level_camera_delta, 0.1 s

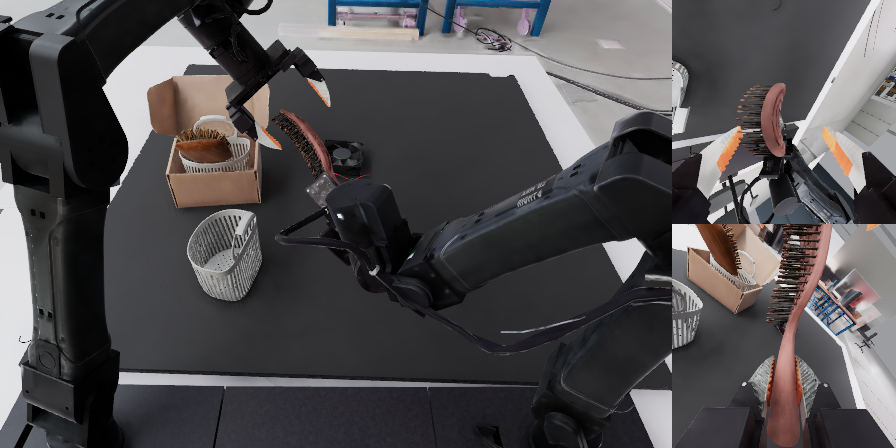R 27 453 508, -17 29 94, 74 -60 32, 22. L -50 346 569, 61 79 0, 75 -58 32, 90. Camera 627, 1 70 71, 100 -2 0

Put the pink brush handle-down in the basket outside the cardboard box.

R498482499504501508478 L500500500500500500501
